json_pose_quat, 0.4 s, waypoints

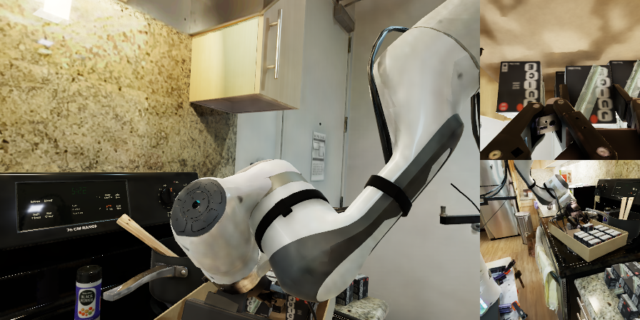R 551 4 59, 10 -77 -62, 99 11 3, 48. Camera 330 532 325, 46 -89 0, -89 -46 5
{"arm": {"position": [0.551, 0.004, 0.059], "rotation": [0.330, 0.606, 0.667, -0.281], "gripper": 0.048}}

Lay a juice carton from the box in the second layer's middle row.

{"arm": {"position": [0.543, -0.029, 0.171], "rotation": [0.251, 0.658, 0.667, -0.242], "gripper": 0.037}}
